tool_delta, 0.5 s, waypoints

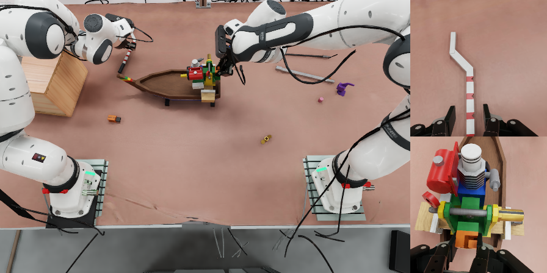R 54 855 636, -46 89 1, 0 -1 100, 29. L -388 988 881, 6 88 48, 97 7 -25, 42. Camera 1027, 0 93 37, 100 0 0

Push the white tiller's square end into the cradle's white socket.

R500500500500500500471 L502500525500501500500
